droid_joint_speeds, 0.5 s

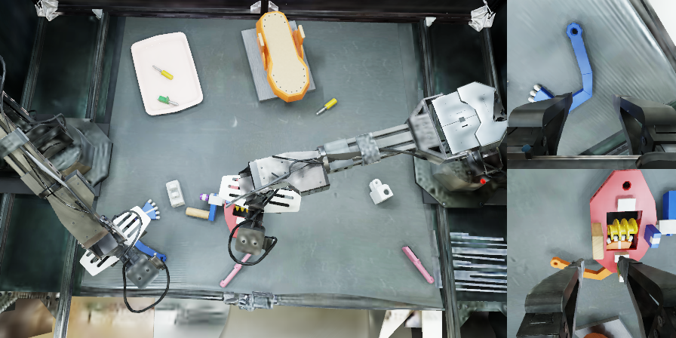R joints 14 28 -21 0 83 -65, -114 3 119, 1 -2 -100, 18 98 -2, 35. L joints -49 -4 41 1 53 -9, -200 292 48, 0 1 -100, -75 66 0, 45. Camera -284 22 937, 28 0 -96, 2 -100 1

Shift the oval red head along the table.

[0.00, 0.01, 0.05, 0.00, -0.06, 0.00, 0.49, 0.01, 0.01, 0.00, 0.00, -0.01, 0.00, 0.35]
